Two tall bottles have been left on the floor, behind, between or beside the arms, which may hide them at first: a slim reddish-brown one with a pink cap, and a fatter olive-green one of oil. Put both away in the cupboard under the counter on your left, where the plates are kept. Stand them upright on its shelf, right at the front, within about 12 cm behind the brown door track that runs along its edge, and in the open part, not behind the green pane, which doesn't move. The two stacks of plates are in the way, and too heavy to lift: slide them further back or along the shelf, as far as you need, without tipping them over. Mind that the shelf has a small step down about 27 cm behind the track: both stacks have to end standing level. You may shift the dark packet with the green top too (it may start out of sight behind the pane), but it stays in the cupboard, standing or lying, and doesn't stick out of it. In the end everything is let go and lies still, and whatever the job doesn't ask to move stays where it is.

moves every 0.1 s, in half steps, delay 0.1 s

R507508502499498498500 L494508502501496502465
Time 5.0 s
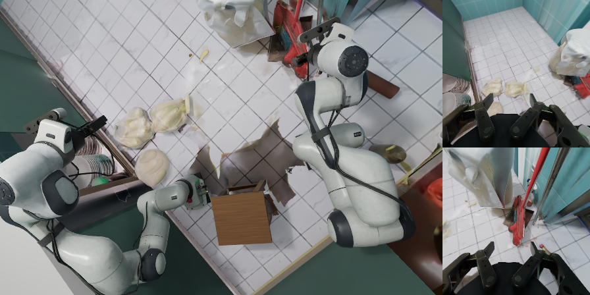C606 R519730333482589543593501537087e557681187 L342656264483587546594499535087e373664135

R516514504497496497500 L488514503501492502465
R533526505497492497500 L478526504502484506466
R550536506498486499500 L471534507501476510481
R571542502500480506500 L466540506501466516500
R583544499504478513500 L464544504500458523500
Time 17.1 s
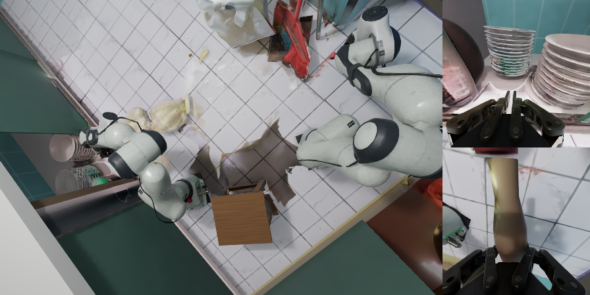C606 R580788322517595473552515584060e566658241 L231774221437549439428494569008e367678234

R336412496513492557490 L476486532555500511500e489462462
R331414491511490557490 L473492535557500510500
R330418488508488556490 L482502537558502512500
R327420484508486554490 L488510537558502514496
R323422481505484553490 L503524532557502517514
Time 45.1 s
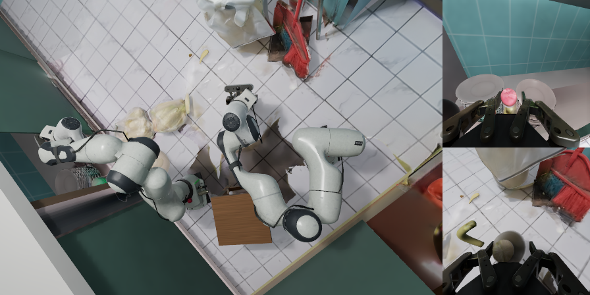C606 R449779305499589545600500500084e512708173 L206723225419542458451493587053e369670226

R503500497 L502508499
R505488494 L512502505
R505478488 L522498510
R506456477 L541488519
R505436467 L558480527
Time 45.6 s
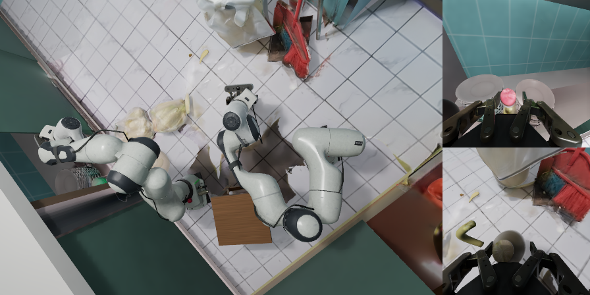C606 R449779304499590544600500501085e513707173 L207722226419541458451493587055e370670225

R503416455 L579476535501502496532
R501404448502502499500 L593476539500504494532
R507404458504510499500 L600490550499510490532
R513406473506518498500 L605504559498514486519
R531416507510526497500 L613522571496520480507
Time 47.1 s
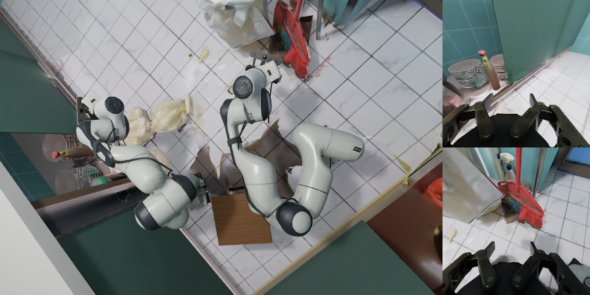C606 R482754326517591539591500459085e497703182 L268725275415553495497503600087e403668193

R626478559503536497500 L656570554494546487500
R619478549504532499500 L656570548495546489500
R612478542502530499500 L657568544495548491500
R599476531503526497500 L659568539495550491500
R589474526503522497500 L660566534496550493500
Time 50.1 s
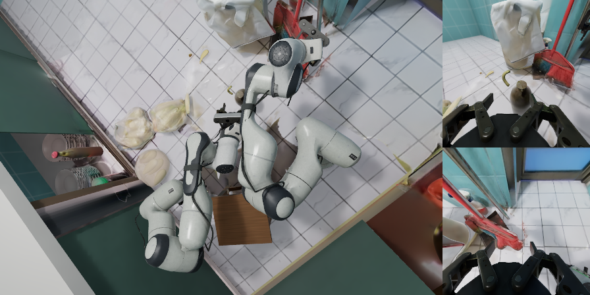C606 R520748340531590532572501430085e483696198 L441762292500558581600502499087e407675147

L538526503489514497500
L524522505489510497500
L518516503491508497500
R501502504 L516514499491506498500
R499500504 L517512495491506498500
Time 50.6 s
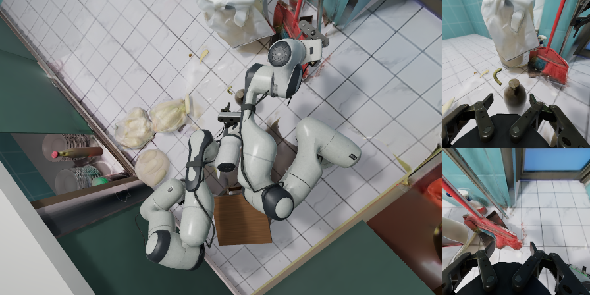C606 R521749339531590532571500430085e482697198 L445764293503560580600501495087e408674150

R497500505 L517512495491506498500
R495500504 L515512495491506498500
R495500504 L512510497493504498500
R494498502 L506508498493502498500
R496498501 L504504499
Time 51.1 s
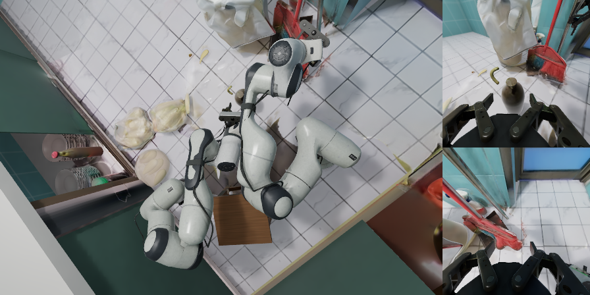C606 R521749340531590532571500429085e482697199 L447765293505562579600501493087e407672152

hold
hold
hold
hold
L496498501
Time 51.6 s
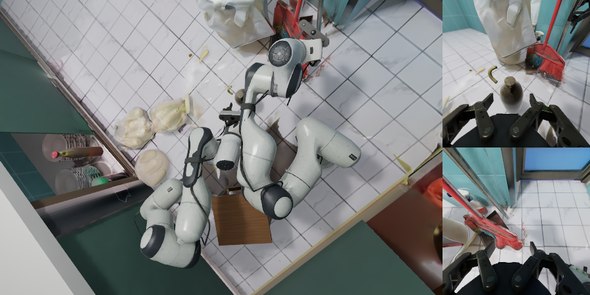C606 R520749340531590532572500430085e482698199 L448766293507564577600499492087e405670154

L496498501
hold
hold
hold
hold
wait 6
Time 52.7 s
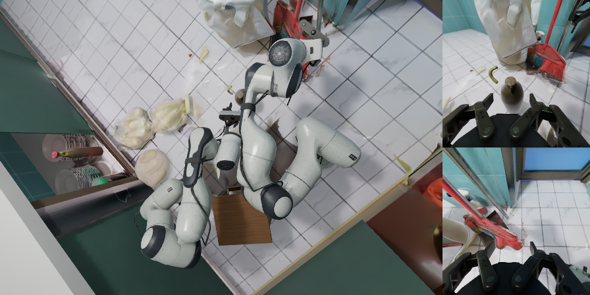C606 R520749340531590532572500430085e482698199 L448765293506563577600500492087e406671154

hold
hold
hold
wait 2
L501506504
L501512510
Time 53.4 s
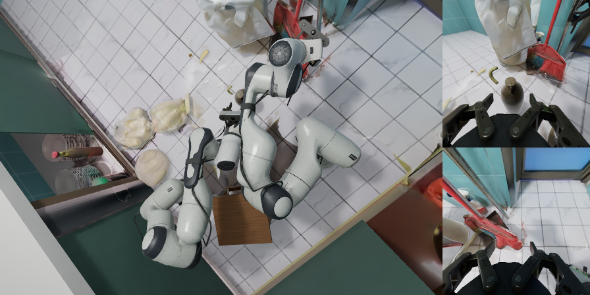C606 R520749340531590532572500430085e482698199 L448765293506563578600501492087e407672154

L503528524500496500500
L504542541500494500500
L504552557502492499500
L506554569504492499500
L506548569504494499500
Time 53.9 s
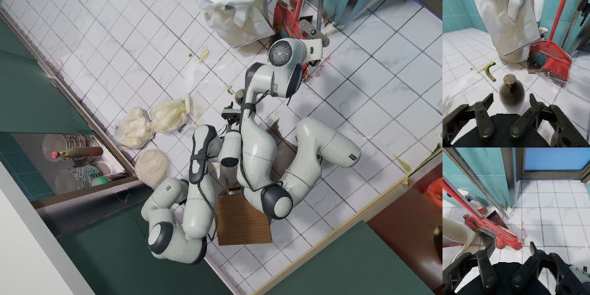C606 R521749340531590532572500430085e482698199 L448772296502564577600501496087e411674158

L508540564503496497500
L509526553503498497500
L512514542505498494500
L513502530505500494500
L514494521504500493500
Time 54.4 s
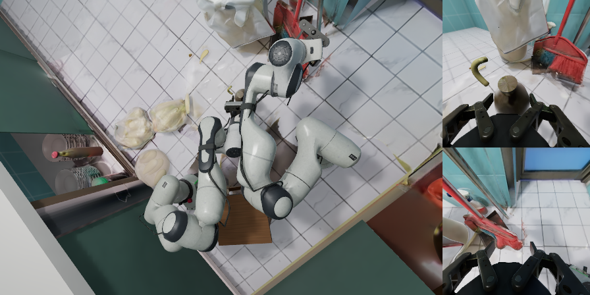C606 R521749340531590532572500430085e482698199 L447780305499564577600503499087e420681166

L515492514502502493500
L514490513502502493500
L512490511502502493500
L512490511502502493500
L508492512500500494460
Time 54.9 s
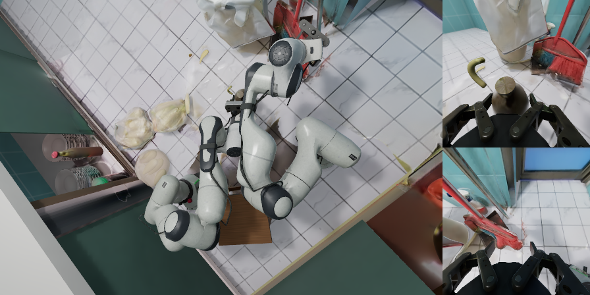C606 R521749340531590532572500430085e482698199 L448780305500563578600502499087e421682166

L505494509501500498460
L504498505500500500460
L502498501500502500460
L502500499501502502460
L500500500501502502460
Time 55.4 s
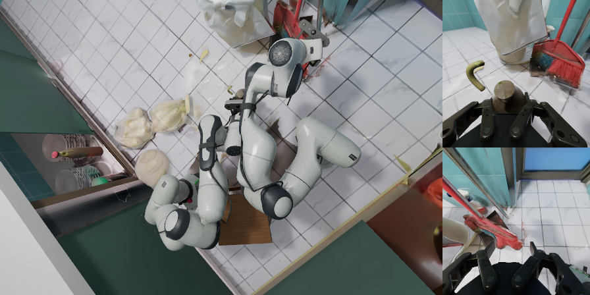C606 R521749340531590532572500430085e482698199 L448780307501563578600500499065e421682167

L500500500501502502460
hold
hold
hold
hold
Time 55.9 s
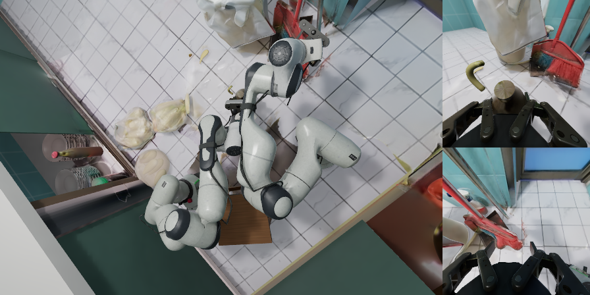C606 R521749340531590532572500430085e482698199 L449780307501562578600500498065e421682167

L498490499
L498480499
L498466499
L498454499
L498448499
L497444497
L499452496497498497460
L500458494496498495460
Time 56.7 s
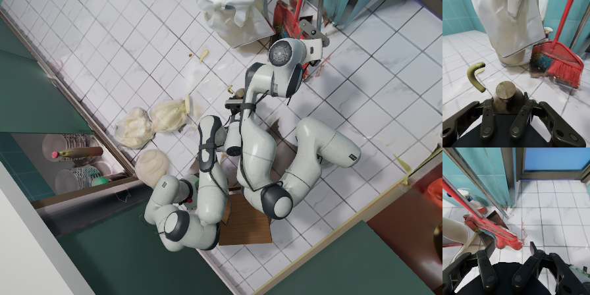C606 R521749340531590532572500430085e482698199 L449777307500561579600502498062e421682166

L500464494496498495460
L501468496496500495490
L499468496
L499468496
L498472494496500495490
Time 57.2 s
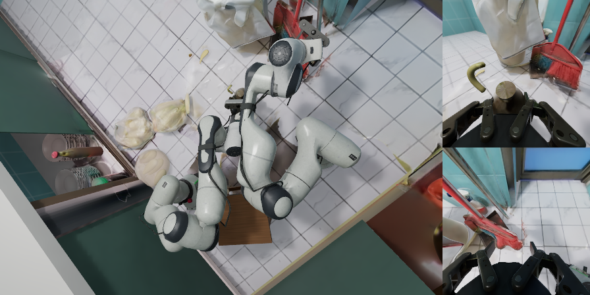C606 R521749340531590532572500430085e482698199 L449775308500561579600502498062e420681166

L500482492494500495490
L502494491
L502502493
L503504497
hold
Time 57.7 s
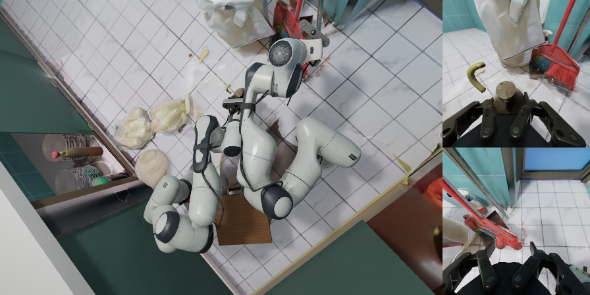C606 R521749340531590532572500430085e482698199 L448772306501563577600500499062e415676166

L504500505
L504498505
L504498505
L498490509502498501490
L495482510504494501490
L475472520504492501490
L460460526504490501490
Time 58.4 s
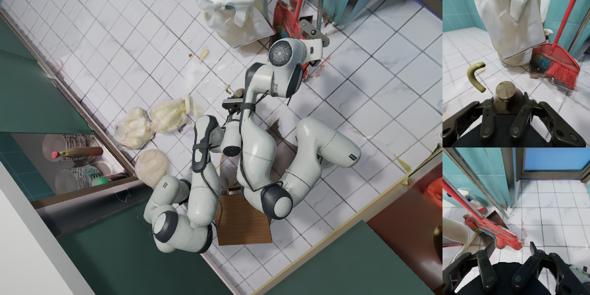C606 R520749340531590532572500430085e482698199 L447772306501564577600500499062e415675167

L435452536504488499490
L415450537502486499490
L392450538500484500490
L377454534498482499490
L365456529498478499490
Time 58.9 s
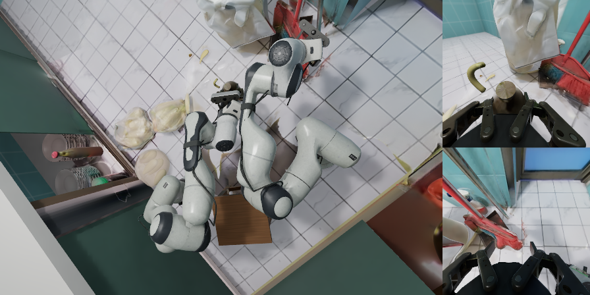C606 R520749340531590532572500430085e482698199 L433762315493560579600500509062e412673167

L362456526495476497490
L360456520495474497490
L361454518497472497490
L362452513497470497490
L364452511498468499490
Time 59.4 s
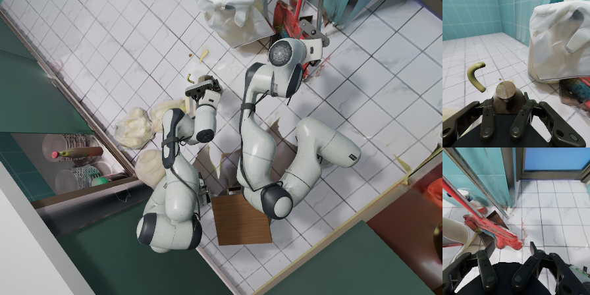C606 R520749340531590532572500430085e482698199 L404752321479561576596500527062e405667170

L364450507500466500490e486490494
L366448504500464500490e494496493
L366448498500462500490
L367446493502460499490
L374444489502458499490
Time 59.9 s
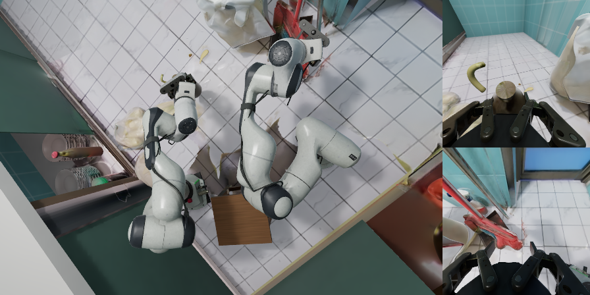C606 R520749340531590532572500430085e482698199 L375744322461562568587500550062e401664170

L380440489502458501490
L381436487503458503490
L380432487505458503490
L369430480506454505490
L360428472506450507490
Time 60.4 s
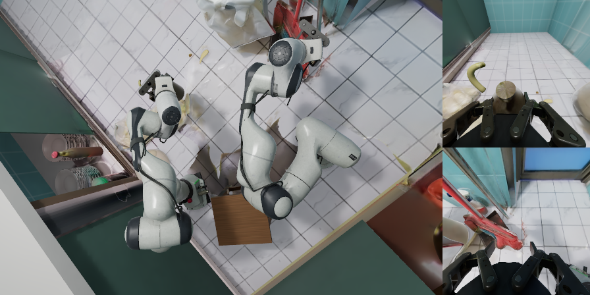C606 R520749340531590532572500430085e482698199 L350738318446565554571500571062e399663172

L358428463506446507490
L358428456506446507490
L362428449507444508490
L365432444507444508490
L367436439507444508490
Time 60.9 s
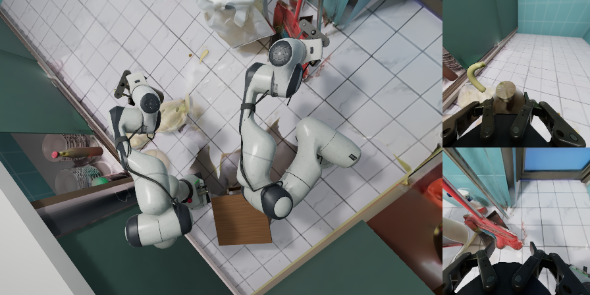C606 R520749340531590532572500430085e482698199 L321730310432565534545501589062e399663177

L370438434504444507490
L372442427504446507490
L375446422504446507490e525524555
L380450417504448507490
L383454414502448508490
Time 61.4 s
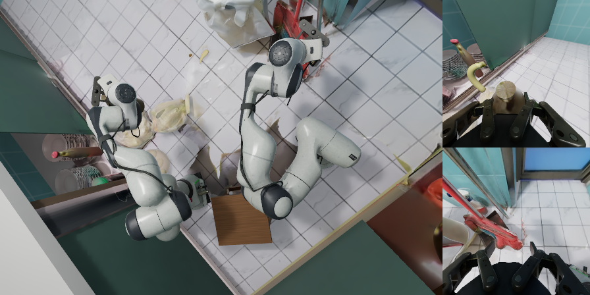C606 R520749340531590532572500430085e482698199 L293723296424565509513501599062e398663185

L389460407502448508490
L393462404500450508490
L398468401500452508490
L399472398500454508490
L404478395498454509490
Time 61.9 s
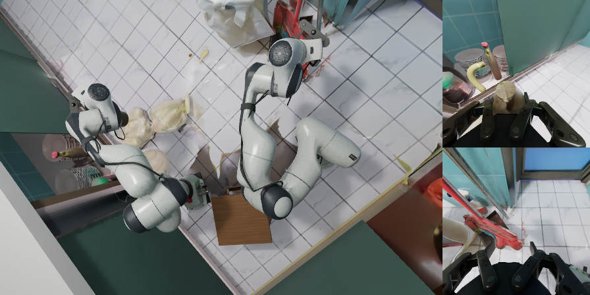C606 R520749340531590532572500430085e482698199 L269720275425565486481500598062e395663194

L406480392498456509490
L409484389496458507490
L410486387496460507490
L416492383496462507490
L417498383496464507490
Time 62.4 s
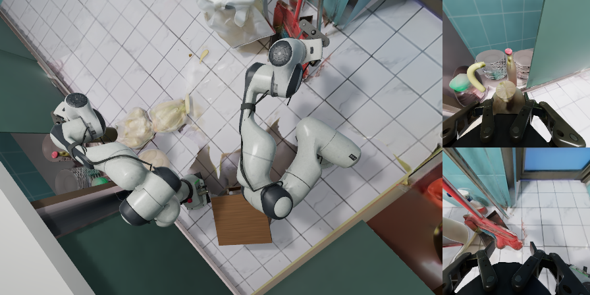C606 R520749340531590532572500430085e482698199 L251720251432565466455500589062e390663201

L424506383497468505490
L429514379497470505490
L437520385497474505490
L443522390497476505490
L448524401498480507490
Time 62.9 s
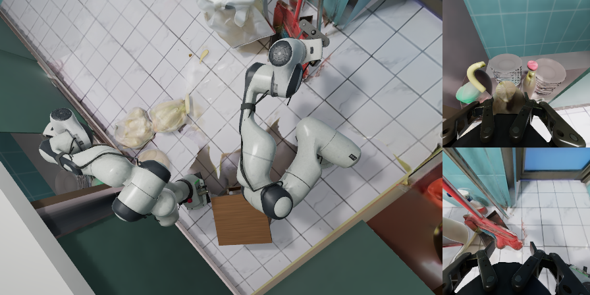C606 R520749340531590532572500430085e482698199 L237723226441565452437501578062e382662205

L451524406498484507490
L457524417496486507490
L462524426496488507490
L464522442496488507490
L466522456495490506490
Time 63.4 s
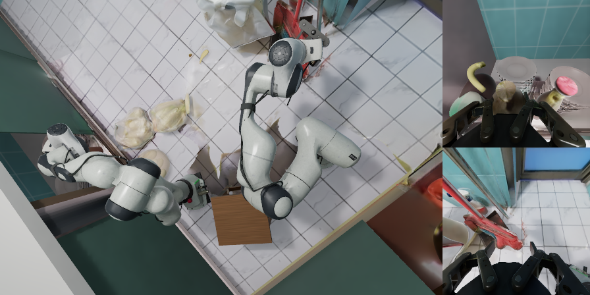C606 R520749340531590532572500430085e482698199 L230730206447565445429501570062e375660206

L475534480495494506490
L483544499495498506490
L491552511498500507490
L494556514496502507490
L495548512495502506490
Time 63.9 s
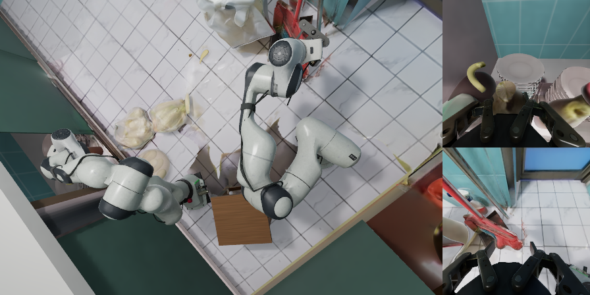C606 R520749340530590532572500430085e482698199 L227739201449565444426500567062e369659207

L494540508495500506490
L492526507495500506490
L490518507495500506490
L490514507495502506490
L492512509495502506490
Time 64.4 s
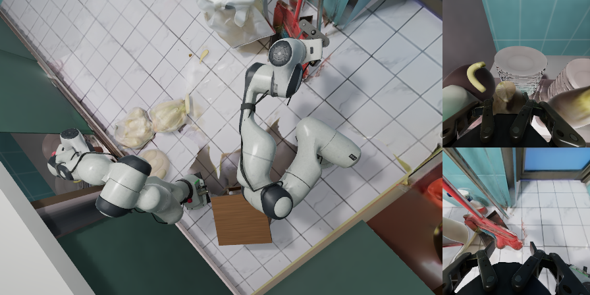C606 R520749340530590532572500430085e482698199 L227747202449565443426501567062e367660208

L494510508497500505490
L496510507
L496510507
L496510507
L496510507
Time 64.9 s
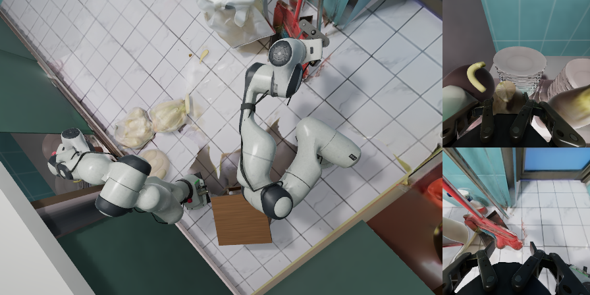C606 R520749340530590532572500430085e482698199 L227747202448564443426500567062e366660209

L498510507
L499510504
L503510503
L503510503
L505510503
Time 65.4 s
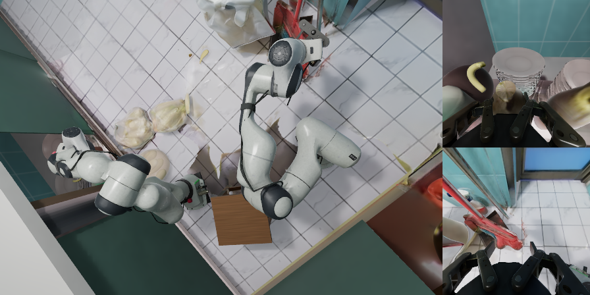C606 R520749340530590532572500430085e482698199 L226747203448563442426500567062e366660210

L505510503
L505510503501500502522
L504510501500500500522
L504510501500500500522
L504510501500500500517
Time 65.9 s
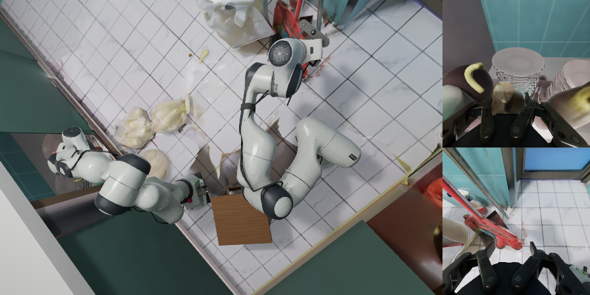C606 R520749340530590532572500430085e482698199 L226747203447562442426500567073e366660210

L506506498
L505504496
L507502494
L505500496
L503498497
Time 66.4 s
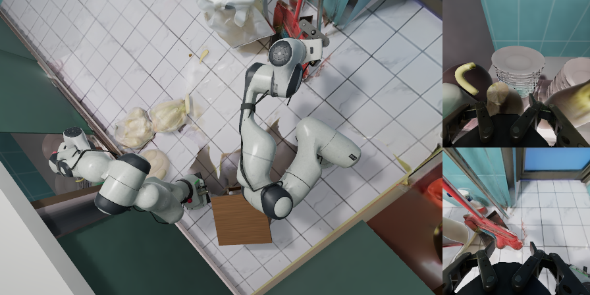C606 R520749340530590532572500430085e482698199 L226749203447563443426500567084e365660210

L502496499
L502496499
L502496499
L508490506
L514484511
L524472524
L534464532
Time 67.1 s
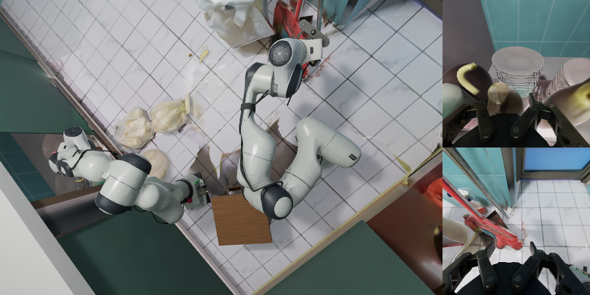C606 R520749340530590532572500430085e482698199 L226747204446562443427499568084e367661210

L547456538
L552450543
L556444548
L557438552
L555440551498500494500
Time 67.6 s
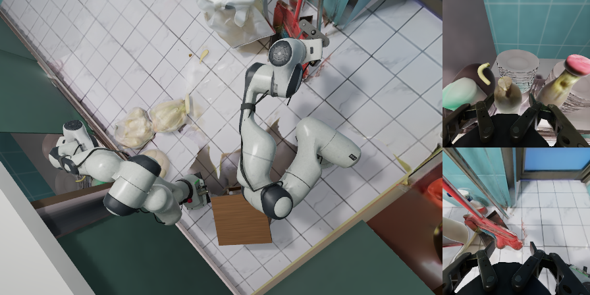C606 R520749340530590532572500430085e482698199 L234740211445561443426497568084e375662209

L551444547500500492500
L543456540500500492500
L537466533502500491500
L530478524501498489500
L526486517501498489500
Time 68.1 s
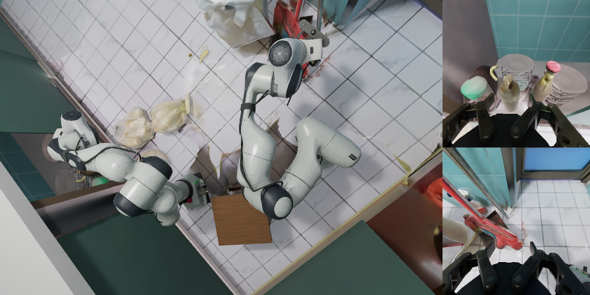C606 R520749340530590532572500430085e482698199 L241729220444559442427496568084e384664208

L518494511501498489500
L514500506502500487500
L511504503502500487500
L511506503502500487500
L511506503501500489500
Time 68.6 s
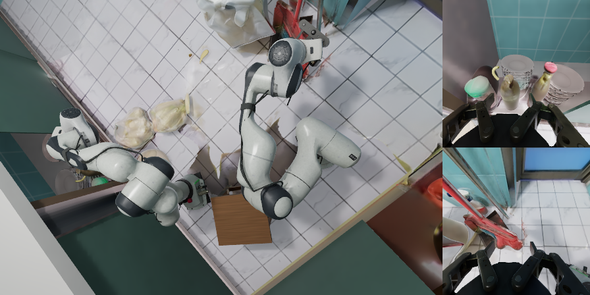C606 R520749340530590532572500430085e482698199 L242727221444559442426496568084e385664208

L512508505501500489500
L507506504502500491500
L506504505502500493500
L501502504
hold
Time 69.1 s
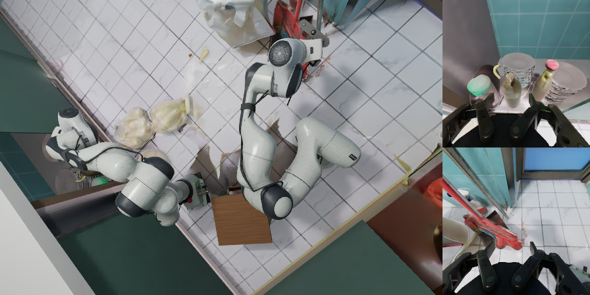C606 R520749340530590532572500430085e482698199 L244728221447562442426499568084e385664208

L498504501
L498506501
L498506501
L499506502
L499506502
L499506502
L499504502
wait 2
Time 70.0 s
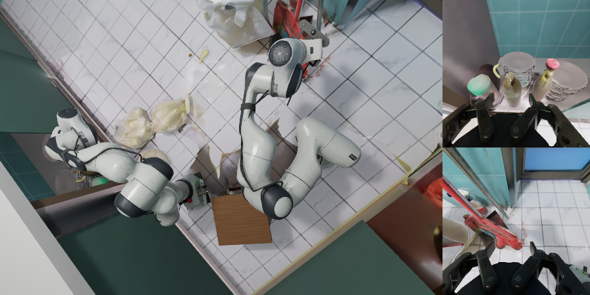C606 R520749340530590532572500430085e482698199 L244728221447563443426500568084e384664208

hold
hold
hold
hold
hold
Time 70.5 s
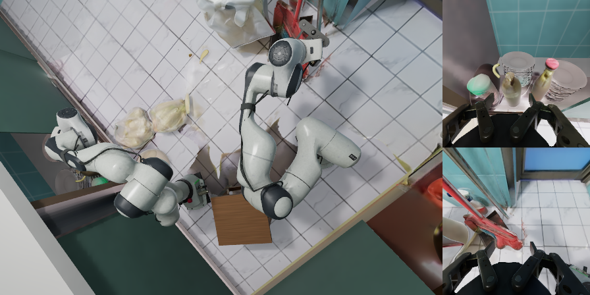C606 R520749340530590532572500430085e482698199 L244728222447563443426500568084e384663207

hold
hold
hold
hold
hold
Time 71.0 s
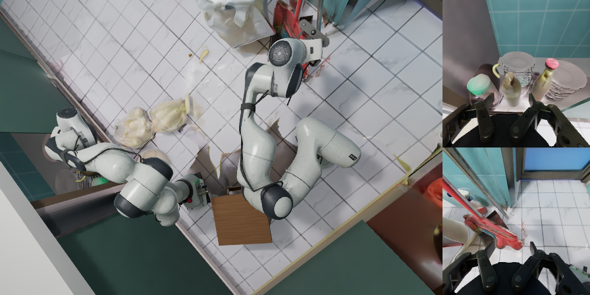C606 R520749340530590532572500430085e482698199 L244728222447563443426500568084e384663207

hold
hold
hold
hold
hold
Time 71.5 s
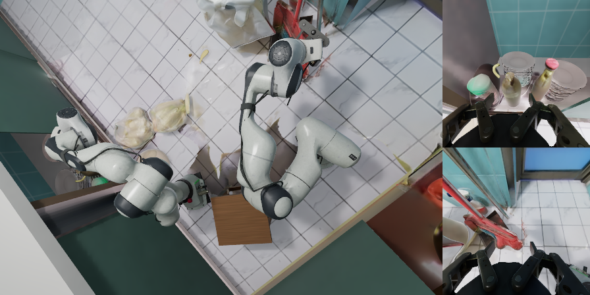C606 R520749340530590532572500430085e482698199 L244728222447563443426500568084e384663207

done
